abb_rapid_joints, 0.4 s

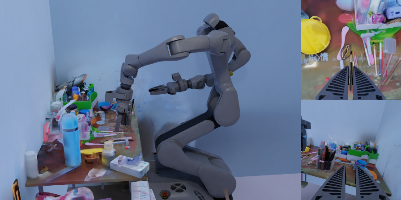R joints -142 -1 3 -131 -8 25 4, 320 -207 143, 98 11 -14, 14 -98 17, 29. L joints -31 46 121 -94 -150 35 50, 556 198 73, 21 1 -98, -5 -100 -2, 10. Camera 556 1842 838, -10 -93 -34, -99 11 0
T_ROB_R: MoveAbsJ [-142.4,-1.2,3.3,-130.9,-8.1,24.7,3.9], vmax, fine, tool0;
T_ROB_R: g_MoveTo 28.8;
T_ROB_L: MoveAbsJ [-30.7,46.1,121.4,-93.9,-149.7,35.2,49.8], vmax, fine, tool0;
T_ROB_L: g_MoveTo 10.3;

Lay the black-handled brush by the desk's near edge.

T_ROB_R: g_MoveTo 29.9;
T_ROB_L: MoveAbsJ [-31.2,45.1,125.0,-93.5,-148.1,33.6,45.6], vmax, fine, tool0;
T_ROB_L: g_MoveTo 11.5;
